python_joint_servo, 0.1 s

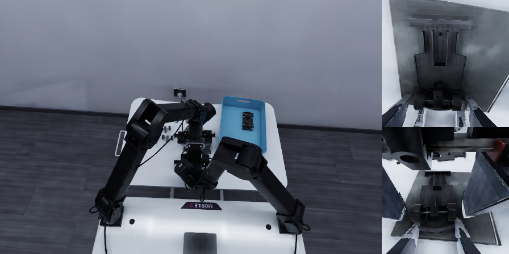R joints 66 136 55 37 57 39, 300 25 14, 91 1 -41, 1 -100 1, 43. L joints -40 134 96 -52 -1 -43, 325 28 23, -4 1 -100, 5 -100 -1, 65. Camera -169 36 938, 54 1 -84, 4 -100 1
right.servo_j([1.160, 2.368, 0.952, 0.645, 1.003, 0.676])
right.gripper.move(0.043)
left.servo_j([-0.703, 2.340, 1.667, -0.910, -0.012, -0.743])
left.gripper.move(0.065)

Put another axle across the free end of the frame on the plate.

right.gripper.move(0.036)
left.servo_j([-0.695, 2.301, 1.693, -0.965, -0.010, -0.731])
